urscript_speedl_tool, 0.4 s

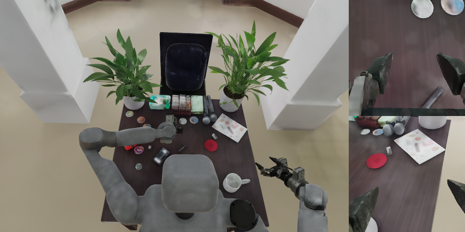R 496 1079 442, -32 57 76, 92 1 39, 88. L 31 1181 686, 17 83 53, 98 -14 -10, 57. Camera 1286, 2 83 56, 100 -2 0

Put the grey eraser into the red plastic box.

speedl(in_tool([0.000, 0.000, 0.000, 0.00, 0.00, 0.00]), a=5) # right
rq_move(0) # right
speedl(in_tool([0.005, 0.135, 0.031, -0.22, 0.06, 0.44]), a=5) # left
rq_move(89) # left
